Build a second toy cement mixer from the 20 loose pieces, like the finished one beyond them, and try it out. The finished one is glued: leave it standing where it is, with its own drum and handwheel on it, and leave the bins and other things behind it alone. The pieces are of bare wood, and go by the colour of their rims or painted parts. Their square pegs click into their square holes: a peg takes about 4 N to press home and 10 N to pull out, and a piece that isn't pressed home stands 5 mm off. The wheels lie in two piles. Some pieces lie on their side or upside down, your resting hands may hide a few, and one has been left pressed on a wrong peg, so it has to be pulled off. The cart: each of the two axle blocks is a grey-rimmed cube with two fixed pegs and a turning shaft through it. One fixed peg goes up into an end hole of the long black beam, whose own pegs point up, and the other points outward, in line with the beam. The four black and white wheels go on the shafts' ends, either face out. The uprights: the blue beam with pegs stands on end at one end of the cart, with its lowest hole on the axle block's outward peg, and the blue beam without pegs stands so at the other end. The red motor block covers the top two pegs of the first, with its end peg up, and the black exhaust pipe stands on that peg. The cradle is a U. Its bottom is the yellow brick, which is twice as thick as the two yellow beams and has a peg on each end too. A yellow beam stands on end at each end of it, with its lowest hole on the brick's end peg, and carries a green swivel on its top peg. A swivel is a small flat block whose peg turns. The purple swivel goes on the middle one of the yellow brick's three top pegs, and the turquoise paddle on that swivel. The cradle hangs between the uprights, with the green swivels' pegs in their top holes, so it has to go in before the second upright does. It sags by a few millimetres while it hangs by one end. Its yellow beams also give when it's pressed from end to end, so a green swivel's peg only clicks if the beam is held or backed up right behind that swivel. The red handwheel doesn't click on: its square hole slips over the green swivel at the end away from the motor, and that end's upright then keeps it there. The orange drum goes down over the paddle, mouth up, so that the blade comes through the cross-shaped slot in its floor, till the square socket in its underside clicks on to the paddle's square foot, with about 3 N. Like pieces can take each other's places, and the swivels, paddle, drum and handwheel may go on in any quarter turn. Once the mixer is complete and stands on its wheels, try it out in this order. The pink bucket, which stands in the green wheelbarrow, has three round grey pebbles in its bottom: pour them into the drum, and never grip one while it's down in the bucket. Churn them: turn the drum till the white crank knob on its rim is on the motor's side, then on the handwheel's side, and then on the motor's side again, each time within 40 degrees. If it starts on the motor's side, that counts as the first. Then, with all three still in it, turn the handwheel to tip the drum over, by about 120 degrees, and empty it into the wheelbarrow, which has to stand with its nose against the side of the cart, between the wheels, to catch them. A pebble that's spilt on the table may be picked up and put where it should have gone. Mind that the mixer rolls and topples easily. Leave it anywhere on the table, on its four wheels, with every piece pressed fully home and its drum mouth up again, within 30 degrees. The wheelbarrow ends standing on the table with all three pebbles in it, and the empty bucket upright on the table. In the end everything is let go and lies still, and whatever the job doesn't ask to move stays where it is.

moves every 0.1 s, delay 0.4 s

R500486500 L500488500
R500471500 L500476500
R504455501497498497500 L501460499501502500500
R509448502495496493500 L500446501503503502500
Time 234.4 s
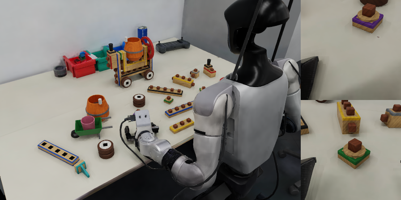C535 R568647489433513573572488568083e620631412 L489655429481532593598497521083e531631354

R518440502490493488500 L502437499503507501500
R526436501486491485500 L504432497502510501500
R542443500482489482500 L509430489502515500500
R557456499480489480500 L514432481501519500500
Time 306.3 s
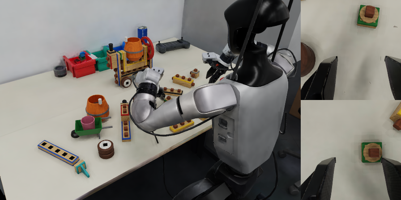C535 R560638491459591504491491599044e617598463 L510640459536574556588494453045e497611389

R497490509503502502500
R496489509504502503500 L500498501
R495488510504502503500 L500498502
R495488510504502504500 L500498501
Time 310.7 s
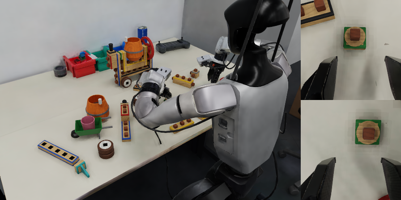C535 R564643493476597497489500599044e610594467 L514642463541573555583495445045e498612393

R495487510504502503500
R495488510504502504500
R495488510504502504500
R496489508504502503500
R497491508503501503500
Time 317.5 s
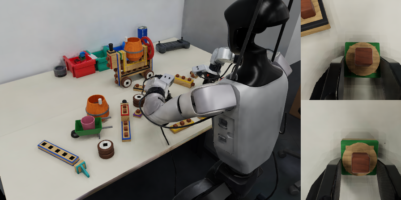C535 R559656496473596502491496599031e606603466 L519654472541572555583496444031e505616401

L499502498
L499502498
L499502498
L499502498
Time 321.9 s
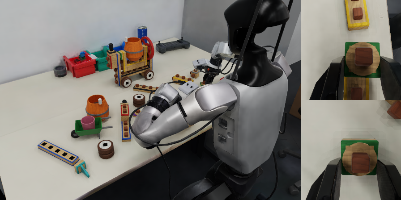C535 R559648496473596504492494599031e607599467 L536642434558573536556496418031e496612375

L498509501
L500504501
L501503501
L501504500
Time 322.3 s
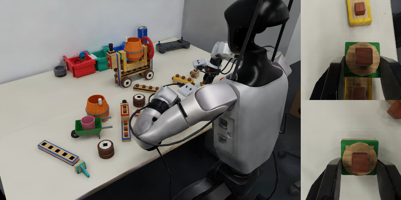C535 R559648496473596504492494599031e607599467 L535645434558573537557496418031e497613374

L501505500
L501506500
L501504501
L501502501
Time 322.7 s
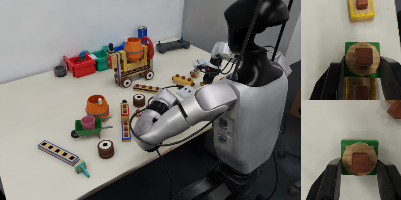C535 R559648496473596504492494599031e607599467 L535647434558573536557496418031e497614373

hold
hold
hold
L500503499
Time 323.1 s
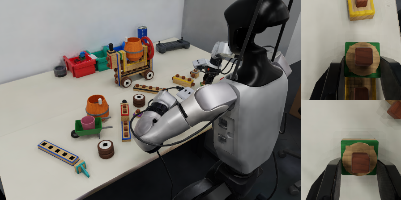C535 R559648496473596504492494599031e607599467 L535648434558573536556496417031e498614373

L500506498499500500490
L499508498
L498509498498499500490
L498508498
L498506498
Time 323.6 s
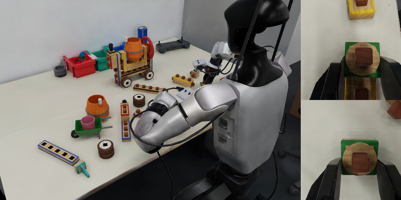C535 R559648496473596504492494599031e607599467 L535649434559573536556496418031e498614373

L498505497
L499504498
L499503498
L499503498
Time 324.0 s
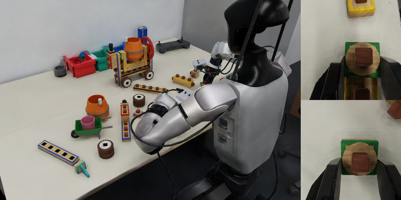C535 R559648496473596504492494599031e607599467 L535650434559572536556496417031e498615373

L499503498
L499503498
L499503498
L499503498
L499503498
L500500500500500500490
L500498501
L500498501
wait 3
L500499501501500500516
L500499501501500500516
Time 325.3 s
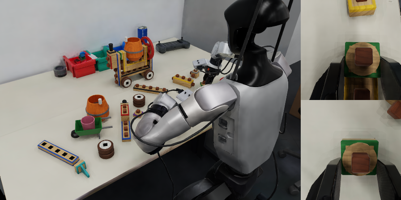C535 R559648496473596504492494599031e607599467 L535650434559573536556495418031e498615373

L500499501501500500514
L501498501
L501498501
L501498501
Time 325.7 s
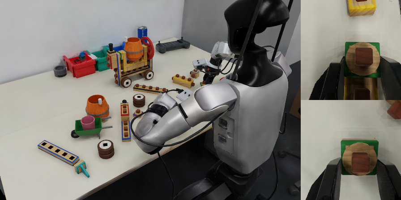C535 R559648496473596504492494599031e607599467 L535651434558573536557495418043e498615373

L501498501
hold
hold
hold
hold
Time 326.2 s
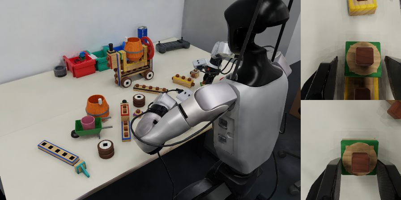C535 R559648496473596504492494599031e607599467 L535650434558573536557495418045e498615373

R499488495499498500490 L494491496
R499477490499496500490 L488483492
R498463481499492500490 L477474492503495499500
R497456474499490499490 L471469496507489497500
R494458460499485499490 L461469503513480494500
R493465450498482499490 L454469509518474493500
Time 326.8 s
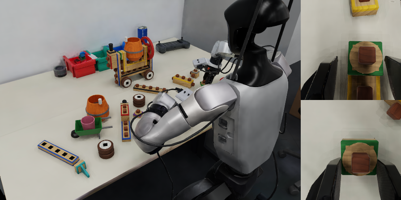C535 R559646496473596503491494599031e607598467 L533649434558573537557496418045e498614371

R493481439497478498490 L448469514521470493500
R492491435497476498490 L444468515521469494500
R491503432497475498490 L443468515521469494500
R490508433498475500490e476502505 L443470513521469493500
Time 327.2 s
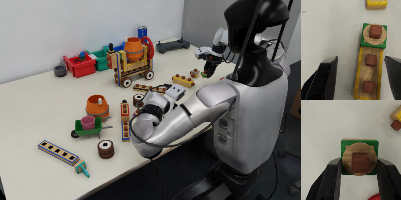C535 R557630487472596501477493597031e608590468 L523641431554567551569499428045e498609362

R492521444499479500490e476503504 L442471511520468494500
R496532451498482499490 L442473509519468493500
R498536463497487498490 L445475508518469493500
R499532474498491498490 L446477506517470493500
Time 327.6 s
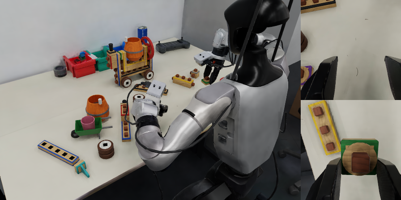C535 R553627464475596490450496586031e604588469 L506633434535548580591505458045e504610353

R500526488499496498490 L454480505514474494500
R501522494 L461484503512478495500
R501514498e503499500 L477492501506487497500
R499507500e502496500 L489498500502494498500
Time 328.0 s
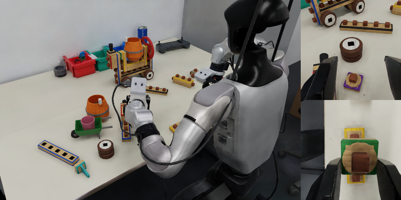C535 R550637447478596483432497574031e597592470 L486624438500523597600501500045e508617352

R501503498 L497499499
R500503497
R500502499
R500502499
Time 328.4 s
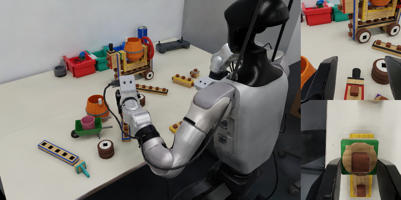C535 R550642446478596484431497572031e596594469 L477621439483514598598496518045e510621355

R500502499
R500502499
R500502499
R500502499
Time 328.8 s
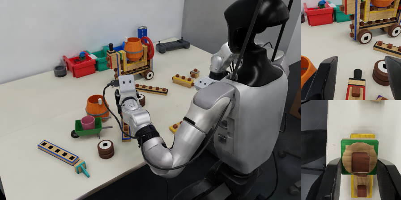C535 R550642445479596483431498572031e596593469 L477620438482514597598496519045e510621355

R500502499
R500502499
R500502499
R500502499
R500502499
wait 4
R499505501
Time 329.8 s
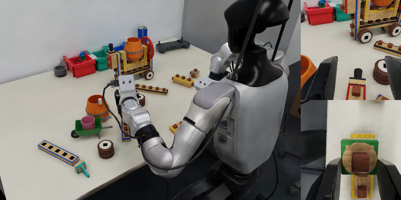C535 R550643445479596483431498572031e596593469 L477621438482514597598496519045e510620355

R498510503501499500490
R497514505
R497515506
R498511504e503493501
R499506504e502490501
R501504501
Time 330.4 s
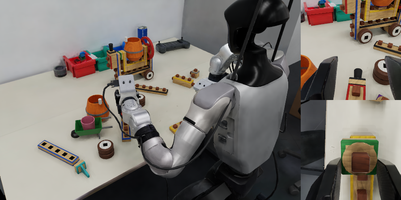C535 R550645445479596483431498572031e596594469 L477621438482514597598496519045e510620355

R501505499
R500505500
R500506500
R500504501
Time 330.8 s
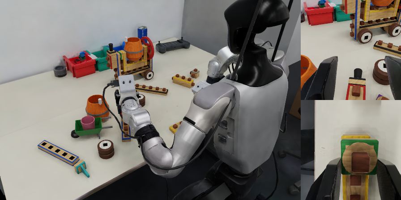C535 R549649447479596483431498572031e596592470 L477621438482514597598496519045e510620355

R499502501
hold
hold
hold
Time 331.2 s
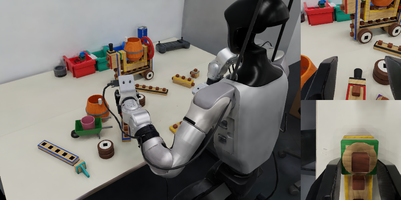C535 R550650446480596483431499572031e597593469 L477621438482514597598496519045e510620355

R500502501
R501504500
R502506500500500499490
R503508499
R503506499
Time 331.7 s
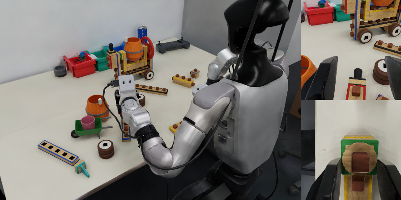C535 R549651447480596483431498572031e597593469 L477621438482514597598496519045e510620355

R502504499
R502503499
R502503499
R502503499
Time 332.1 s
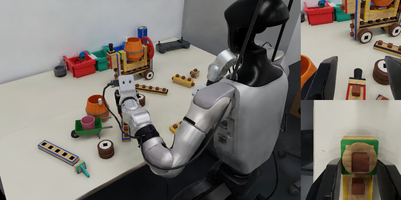C535 R550652447480596483431498572031e597594469 L477621438482514597598496519045e510620355

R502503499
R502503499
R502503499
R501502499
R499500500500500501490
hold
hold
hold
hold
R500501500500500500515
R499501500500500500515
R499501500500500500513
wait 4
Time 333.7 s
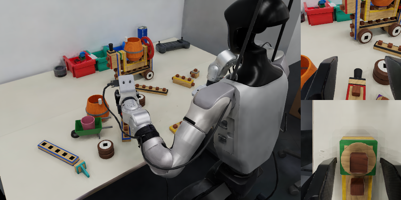C535 R549652447479596483431498572044e597594469 L477621438482514597598496519045e510620355

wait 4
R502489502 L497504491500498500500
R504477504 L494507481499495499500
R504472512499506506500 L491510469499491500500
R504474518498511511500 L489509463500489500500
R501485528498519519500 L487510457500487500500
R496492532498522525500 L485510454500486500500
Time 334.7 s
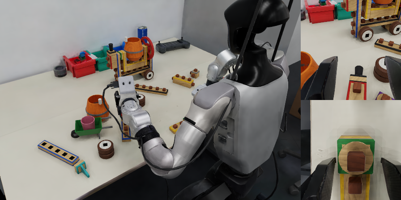C535 R549649448479597485431496572044e600592469 L476623435479516597597495522045e512620352

R493497537499525528500 L485511453499486500500
R488494542501525530500 L484512452499486501500
R488493545502525530500 L484514451498486501500
R489492546502526530500 L483516449498485500500
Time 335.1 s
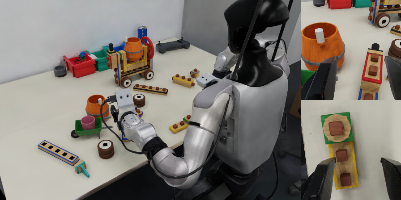C535 R553644456465593487445491583044e610588467 L473628423468519593594493534045e519619346

R491492547502527530500 L484517449497485499500
R492492548501528530500 L484518448497485499500
R495493549501529529500 L485518448497485499500
R496493548500529529500 L485519447497485499500
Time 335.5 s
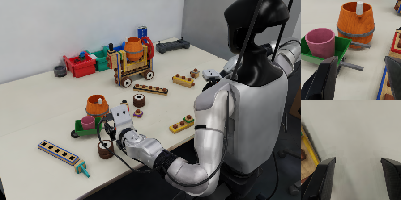C535 R553645472434575504483480597044e624589459 L468633404451522585586494551045e529618340

R499494548500529528500 L486519449497485499500
R501494548501528527500 L487519450497486499500
R502493543501525523500 L490517456497488498500
R504493538501521519500 L492515461497489498500
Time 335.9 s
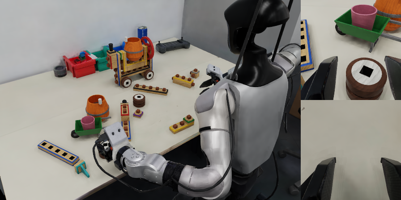C535 R552645485420554526518481596044e627593457 L464638389439524576577494564045e535618338

R505494525501513511500 L496510475497493499500
R504495514501507505500 L499506486498496499500
R504495507501503501500 L501503494
R502496504 L501503495
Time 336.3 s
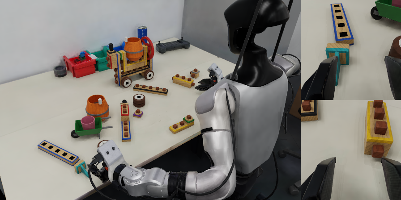C535 R553646499419529552552493585044e625604456 L459644374428527564565495575045e537618338

R502496504 L502503495
R502496504 L502503495
R502496504 L502503495
R502496503 L502503495
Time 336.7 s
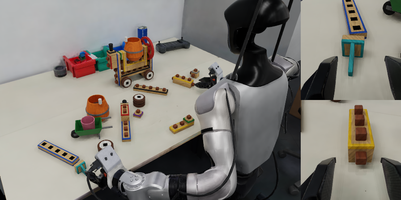C535 R554645502421526556556494582044e624607455 L459645371427528562563495577045e537618338

R502496503 L502503495
R501497502 L501502496
R501498502 L500502498
R501498502
R501498502
R501498502
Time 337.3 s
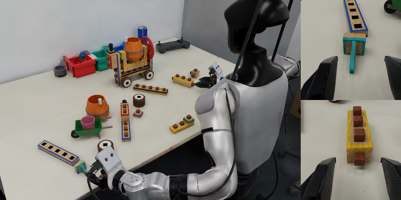C535 R554645502421526556557495582044e624607456 L459645371426528561563496578045e538618338

R501498502
R501498502
R501498502
R501498501
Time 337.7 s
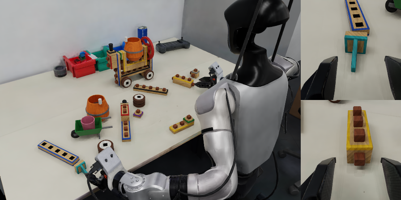C535 R554645502421526556557495582044e624607456 L459646370426529561563496578045e538618338

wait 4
R494504505 L493504505500502500500
R487508510 L485508510500504500500
R482512514501500500500 L479512512499505500500
R482514513 L479513511498505500500
R484514511 L482513510498504499500
R486513509 L484512510498503499500
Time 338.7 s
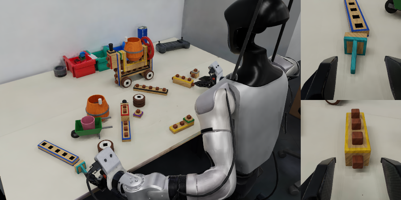C535 R552645505422524558559495581044e622608456 L457646372427528563564495577045e535620340

R488512508 L487511509
R487510507 L488509509
R491507504 L493506506
R495505500 L496502503
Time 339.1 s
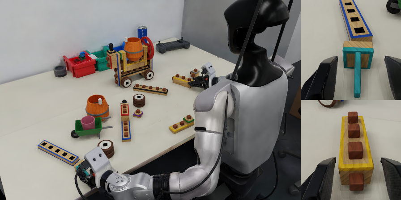C535 R547648509422523559559495580044e616613457 L450650376430528566568495573045e527622344

R498503498 L499499502
R497502497 L499498501
R496501497 L499498502
R496501496 L498497502
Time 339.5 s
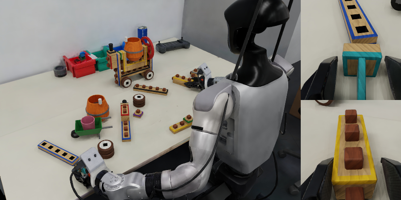C535 R544650512423524559560495580044e612615458 L447653378431529566568495573045e524624347

R496501496 L498497502
R496501496 L499498502
R496501497 L499498502
R496501497 L499498502
R497501497 L499498502
R497501497 L499498502
R497501497 L499497502
R497501497 L499498501
R497501497 L499498501
R497501497 L499498501
R497500498
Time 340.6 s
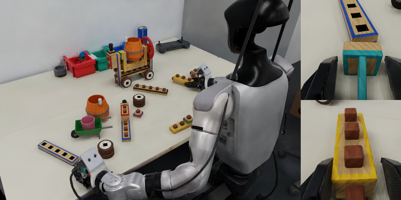C535 R544651512423524559559495580044e612615458 L447653378431530566568496573045e523624347

R498500499
hold
hold
hold
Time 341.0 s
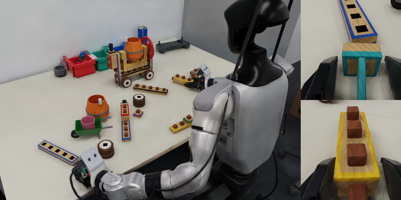C535 R544651511422524558559494581044e612616458 L447653378431529566568496573045e523624347

hold
hold
R500500500500500500460 L500500501500500500460
R500500500500500500460 L500500500500500500460
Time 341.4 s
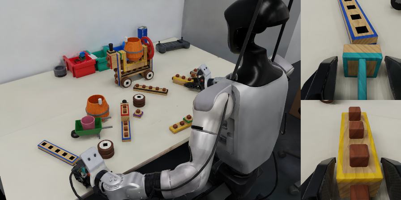C535 R543651511422524558558494581044e612616458 L447653379431529566568496573045e523623347

R500500500500500500469 L500500500500500500468
R500500500500500500469 L500501500500500500471
R500500500500500500469 L500500500500500500471
L500500500500500500471
hold
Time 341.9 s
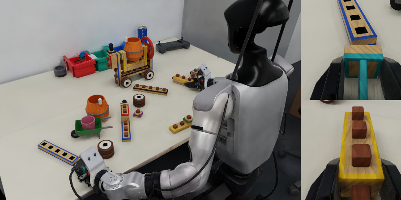C535 R543651511422524557558494581031e612615458 L447653379431529566569496573031e523623346

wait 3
R500491500 L500487501
R500481500 L501473502499502501490
R499478500 L506466511494509505490
R499479501 L511467520489515509490
R499487502 L516470528484521513490
R500491503 L519471531480524515490
R500494504 L521476533478526515490
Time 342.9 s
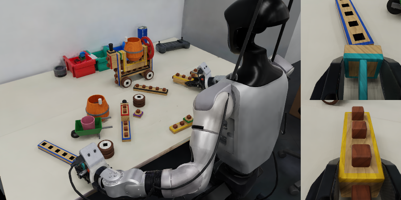C535 R543648510421525556556493582031e613614459 L448648379433531567571499571030e524621344

R501494504 L522481534478526515490
R501495504 L522488533478526515490
R501495504 L521493531478526515490
R501495504 L521498530478526515490
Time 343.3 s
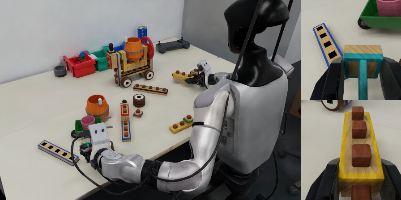C535 R543645510421526556556494583031e615611459 L452637388447537576584522549030e521613339

R501495504 L521500530478526516490
R501495504 L521500530478526516490
R501496503 L520501530478526516490
R501497502 L519501529478526515490
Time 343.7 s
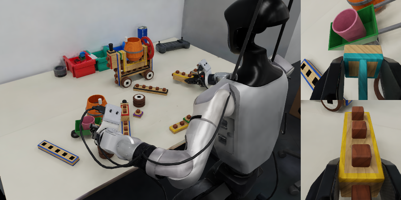C535 R543645510421526556556494583031e615611459 L459633400465551579588546510030e516605339

R501498501 L518502528478525515490
R500498501 L518503527478525514490
L518505527478524514490
L518508524476523514490
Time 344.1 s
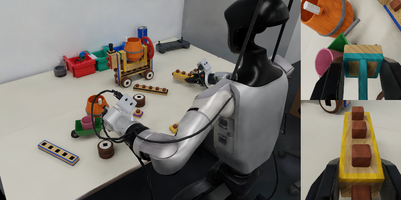C535 R543645511421525557557494582031e615611459 L468632413481568571571559462031e506596345

L519515521474523513490
L518519519472523513490
L516518520472524515490
L513515521473524517490
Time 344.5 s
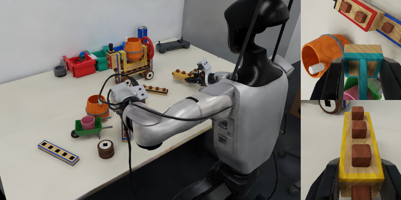C535 R543644511421525557557494582031e615611460 L474628425487579560544559432031e499590354

L514514524474524517490
L513513525476524517490
L512512525477523516490
L508511520481519514490e505489545
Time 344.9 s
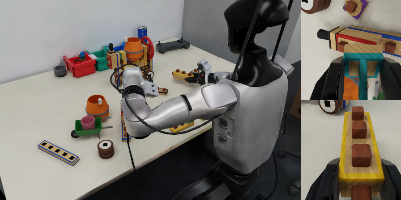C535 R543644511421525557557494582031e615611460 L483632437488592536505537407031e493596372

L506510518485516511490e507486537
L502513509491509507490
L503517506496504502490
L500508505
